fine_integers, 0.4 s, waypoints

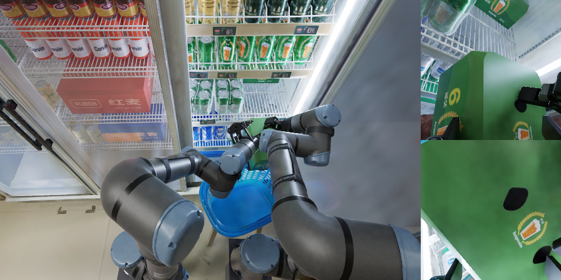R 478 -304 109, 37 34 -86, 23 87 44, 88. L 446 -237 122, 71 -43 -56, 3 -77 63, 88. Camera -135 -36 984, 54 0 -84, 3 -100 2
47772,-30388,10932,4503,27172,5810,8760,44643,-23749,12247,23068,3822,9427,8760

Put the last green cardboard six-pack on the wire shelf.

50800,-31298,11932,4690,27002,5872,8760,47701,-25660,13747,22793,3429,9437,8755
